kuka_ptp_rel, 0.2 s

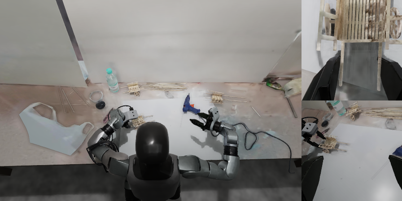R joints -3 -65 -31 -5 65 50 61, 260 -224 190, 55 76 -35, 60 -65 -47, 81. L joints -53 55 -41 -9 -1 59 -67, 281 144 31, 8 -29 -95, -96 -29 1, 46. Camera -116 26 1069, 47 -1 -88, 1 -100 2

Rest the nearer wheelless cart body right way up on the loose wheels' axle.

R: GRIP(81.4)
L: PTP_REL {A1 0.41, A2 -0.27, A3 -0.08, A4 0.53, A5 0.03, A6 -0.61, A7 0.48}
L: GRIP(34.9)
